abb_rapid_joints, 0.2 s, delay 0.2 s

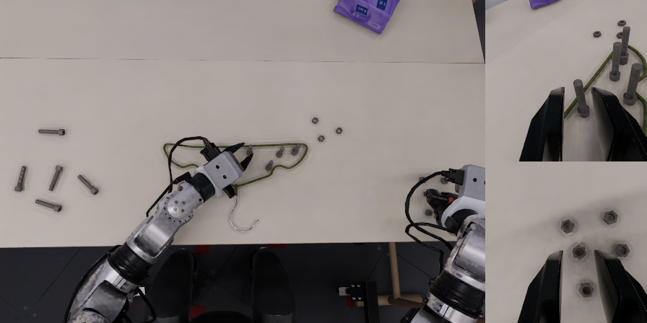R joints -26 -45 -18 15 3 70 39, 325 -364 44, 58 -3 -82, -7 -100 -1, 25. L joints -17 20 -27 -3 -7 18 -12, 348 17 52, 75 -59 -29, -65 -73 -20, 21. Camera 151 24 719, 26 -1 -97, 15 -99 5
T_ROB_R: MoveAbsJ [-25.9,-44.6,-18.2,15.1,2.8,69.7,39.5], vmax, fine, tool0;
T_ROB_R: g_MoveTo 24.6;
T_ROB_L: MoveAbsJ [-17.0,20.1,-27.3,-2.8,-7.1,18.4,-12.2], vmax, fine, tool0;
T_ROB_L: g_MoveTo 21.4;

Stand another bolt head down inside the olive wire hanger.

T_ROB_R: g_MoveTo 25.1;
T_ROB_L: MoveAbsJ [-17.8,31.8,-26.2,-8.3,-7.2,17.9,-20.8], vmax, fine, tool0;
T_ROB_L: g_MoveTo 21.6;
